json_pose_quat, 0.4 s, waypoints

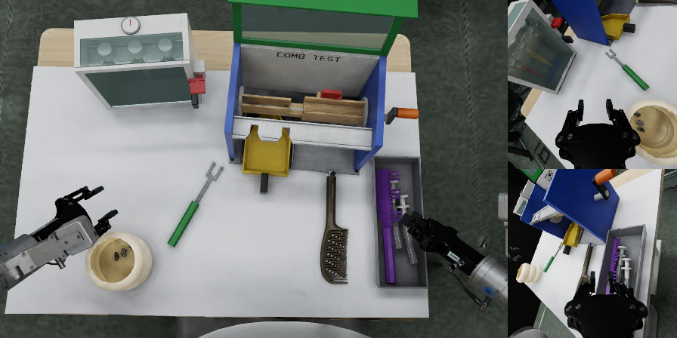R 287 -243 115, 63 61 -49, 23 -74 -63, 21. L 305 300 162, 60 -52 -61, -80 -46 -39, 39. Camera 176 40 1036, 22 0 -98, 1 -100 0
{"right": {"position": [0.287, -0.243, 0.115], "rotation": [0.358, -0.862, 0.013, -0.357], "gripper": 0.021}, "left": {"position": [0.305, 0.300, 0.162], "rotation": [0.045, 0.733, -0.517, 0.440], "gripper": 0.039}}

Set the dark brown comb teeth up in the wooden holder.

{"right": {"position": [0.290, -0.228, 0.118], "rotation": [0.442, -0.771, -0.177, -0.422], "gripper": 0.022}, "left": {"position": [0.322, 0.154, 0.137], "rotation": [-0.014, 0.578, -0.680, 0.451], "gripper": 0.040}}
